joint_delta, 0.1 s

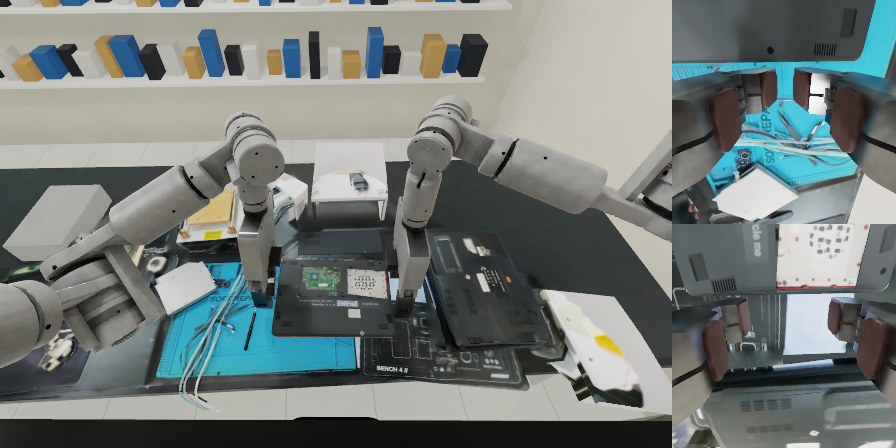R joints -18 82 15 -72 68 98 -29, 451 -161 42, 1 -5 -100, 100 -5 1, 97. L joints -133 -97 146 -82 -43 118 23, 433 174 41, -18 5 -98, -98 3 18, 27. Torso joints 338. Base. Camera 62 1 786, 64 0 -77, 0 -100 0

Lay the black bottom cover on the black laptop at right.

R499505500501498502503499 L500496502505501498500502 B500500500
